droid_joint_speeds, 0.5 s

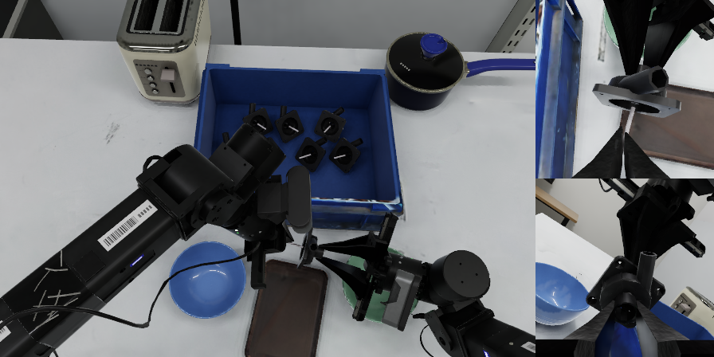R joints 27 75 17 65 -50 -33, 225 -48 156, 23 97 9, 78 -24 58, 17. L joints -40 94 92 -66 21 45, 240 13 175, 0 -49 -87, -100 1 -1, 2. Camera 41 32 776, 44 1 -90, 3 -100 0

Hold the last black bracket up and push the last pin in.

[0.00, 0.00, 0.00, 0.00, 0.00, 0.00, 1.00, -0.05, 0.03, 0.02, 0.03, -0.02, -0.05, 1.00]
